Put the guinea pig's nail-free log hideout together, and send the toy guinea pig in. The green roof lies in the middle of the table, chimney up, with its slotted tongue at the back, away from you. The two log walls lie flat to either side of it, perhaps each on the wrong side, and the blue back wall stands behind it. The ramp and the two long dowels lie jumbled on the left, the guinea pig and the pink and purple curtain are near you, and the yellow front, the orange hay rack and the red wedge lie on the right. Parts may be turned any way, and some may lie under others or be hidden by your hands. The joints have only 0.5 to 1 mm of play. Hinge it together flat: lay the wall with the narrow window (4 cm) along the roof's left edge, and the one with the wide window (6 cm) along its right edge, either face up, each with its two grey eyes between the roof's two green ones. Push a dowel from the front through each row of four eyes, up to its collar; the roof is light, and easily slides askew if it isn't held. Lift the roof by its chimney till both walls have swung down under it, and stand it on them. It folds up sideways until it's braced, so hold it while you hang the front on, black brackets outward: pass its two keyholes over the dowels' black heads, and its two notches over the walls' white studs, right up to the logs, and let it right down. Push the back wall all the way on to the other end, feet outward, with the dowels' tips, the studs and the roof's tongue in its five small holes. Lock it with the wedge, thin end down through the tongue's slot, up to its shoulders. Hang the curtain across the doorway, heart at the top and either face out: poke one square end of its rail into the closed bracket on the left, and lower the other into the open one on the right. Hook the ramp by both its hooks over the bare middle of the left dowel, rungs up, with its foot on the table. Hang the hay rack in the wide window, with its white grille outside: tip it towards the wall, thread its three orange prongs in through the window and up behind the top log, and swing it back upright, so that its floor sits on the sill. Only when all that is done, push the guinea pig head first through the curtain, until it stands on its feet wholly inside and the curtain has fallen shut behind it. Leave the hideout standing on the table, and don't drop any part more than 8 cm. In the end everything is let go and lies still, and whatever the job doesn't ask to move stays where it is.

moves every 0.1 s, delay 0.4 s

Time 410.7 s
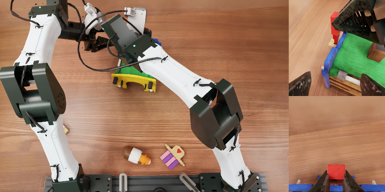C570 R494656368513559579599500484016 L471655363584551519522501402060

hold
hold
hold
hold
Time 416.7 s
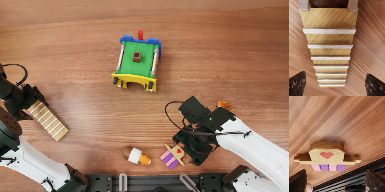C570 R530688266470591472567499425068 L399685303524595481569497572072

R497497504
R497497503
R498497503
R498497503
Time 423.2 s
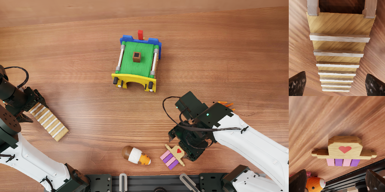C570 R526685270466590474564502423068 L398688302524594477569500573072

hold
hold
hold
hold
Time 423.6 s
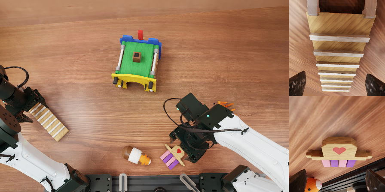C570 R527686269467590473564501423068 L398688302524594477569500573072

R500504500499500499500
R500508500498500498500
R500508500
R501509500
R500510502
R500510502
R501510502500500500500
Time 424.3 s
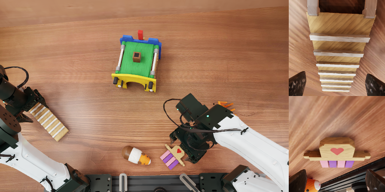C570 R527687268468590472564499424068 L398688302524594477569500573072

R500509502501500500500
R501507502
R501506501
R501505501
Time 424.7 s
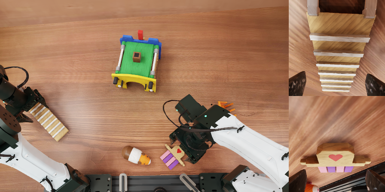C570 R527689268468590471564498424068 L398688302524594477569500573072

R500504502
R500503502
R500502502
R500503502
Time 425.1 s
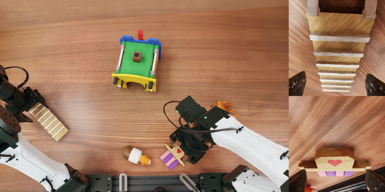C570 R528691268468590472564499424068 L398688302524594477569500573072

R500502502
R500501501
R500500501
hold
hold
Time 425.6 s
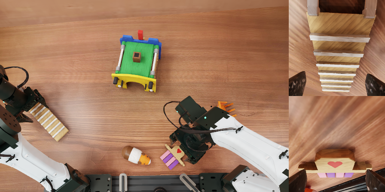C570 R527691268468590472564499424068 L398688302524594477569500573072

R500501501
R500503501
R499506500
R500508499
R501506498
R502505498
R501504499
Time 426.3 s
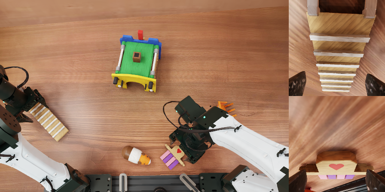C570 R527692268468591472564499424068 L398688302524594477569500573072

R501505499
R501504498
R501503498
R501502499
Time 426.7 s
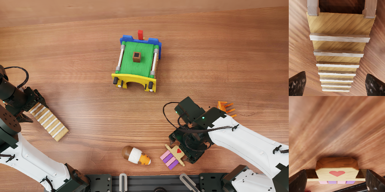C570 R527694268468591472564499424068 L398688302524594477569500573072

hold
hold
hold
R500500499500500500460
